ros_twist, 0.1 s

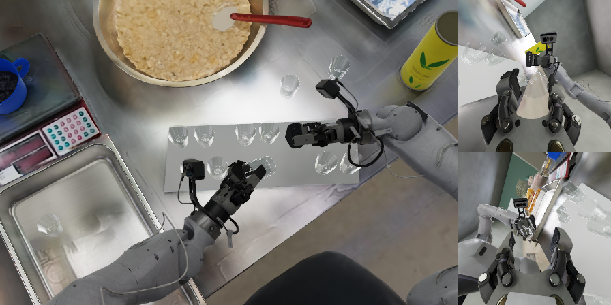R 430 -249 195, 37 93 -1, 43 -18 -89, 76. L 410 -138 198, 33 -95 -2, -47 -18 86, 53. Camera 194 53 1194, 27 -16 -95, -51 -86 0

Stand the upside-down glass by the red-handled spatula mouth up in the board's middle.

right_twist: {linear: {x: 0.089, y: -0.077, z: -0.050}, angular: {x: -0.69, y: -0.03, z: 0.00}}
right_gripper: {position: 0.076}
left_twist: {linear: {x: 0.011, y: -0.047, z: -0.051}, angular: {x: 0.73, y: -0.18, z: -0.14}}
left_gripper: {position: 0.012}
